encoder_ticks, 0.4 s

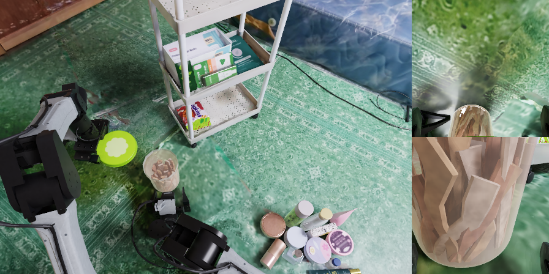R joints 61 179 90 74 54 11, 368 155 27, 98 11 -15, 11 -99 3, 98. L joints 17 139 112 -61 1 -70, 454 369 191, 4 0 -100, 100 -5 4, 94. Camera 56 13 907, 53 1 -85, 2 -100 0
2744,4088,3076,2886,2662,2170,98,2244,3627,3328,1350,2061,1256,94

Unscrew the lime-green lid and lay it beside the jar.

2794,4004,2967,2894,2683,2196,98,2277,3732,3338,1409,2048,1304,88
